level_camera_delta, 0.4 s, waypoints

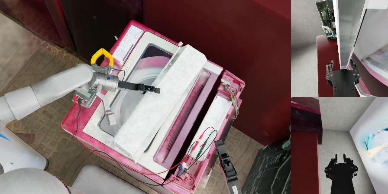R 169 727 110, -32 -40 86, -4 -90 -43, 25. L 21 1080 367, 95 30 -10, -27 94 18, 70. Camera 1134, -1 95 31, 100 1 0

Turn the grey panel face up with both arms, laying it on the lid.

R500500500500500500501 L496502501500499501501
